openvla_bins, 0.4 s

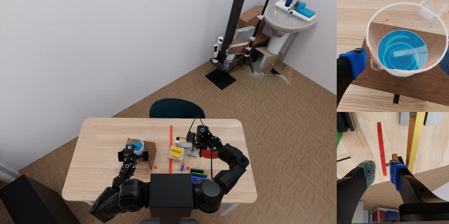R 195 188 1142, 23 47 85, 19 -88 43, 21. L -191 217 1184, -1 -36 93, 100 -2 0, 95. Camera 1279, -1 -57 -82

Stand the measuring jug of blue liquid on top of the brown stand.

128 128 128 128 128 128 58 128 142 116 127 128 128 255
